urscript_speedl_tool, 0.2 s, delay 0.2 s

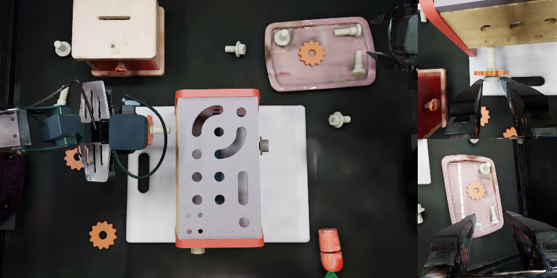R 276 559 238, -52 77 36, 4 -40 92, 44. L -128 601 88, 52 84 13, 2 14 -99, 23. Camera 698, -1 99 12, 100 1 0

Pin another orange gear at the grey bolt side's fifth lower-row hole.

speedl(in_tool([-0.096, 0.043, 0.060, 0.20, -0.04, 0.02]), a=5) # right
rq_move(75) # right
speedl(in_tool([0.000, 0.000, 0.000, 0.00, 0.00, 0.00]), a=5) # left
rq_move(255) # left
